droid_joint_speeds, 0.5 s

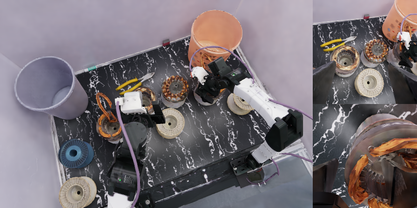R joints 12 103 85 -52 -14 -30, 376 -207 120, 27 29 -92, 70 -71 -1, 71. L joints -33 76 97 -38 -10 -16, 329 113 417, 89 -37 -27, -32 -92 22, 88. Camera 122 145 1045, 29 -11 -95, -33 -94 0

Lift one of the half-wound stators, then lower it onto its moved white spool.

[0.00, 0.00, 0.00, 0.00, 0.01, 0.00, 0.35, 0.00, 0.00, 0.00, 0.00, 0.00, 0.00, 0.00]
